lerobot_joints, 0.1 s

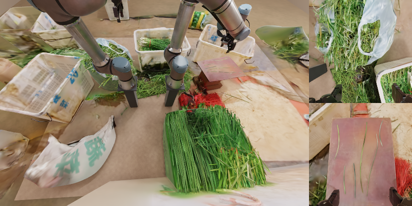R joints 15 -85 118 -135 -90 182, 259 -681 549, 5 -20 -98, -97 -22 0, 88. L joints 76 -102 105 -93 -90 86, 420 238 707, -1 0 -100, 98 -18 0, 87. Camera -593 19 1147, 47 -4 -88, -4 -100 3
{"right_j1.pos": 14.8, "right_j2.pos": -84.8, "right_j3.pos": 117.6, "right_j4.pos": -135.2, "right_j5.pos": -90.4, "right_j6.pos": 182.3, "right_grip.pos": 100, "left_j1.pos": 75.7, "left_j2.pos": -102.3, "left_j3.pos": 105.3, "left_j4.pos": -93.0, "left_j5.pos": -89.7, "left_j6.pos": 86.3, "left_grip.pos": 99}

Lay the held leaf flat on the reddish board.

{"done": true}
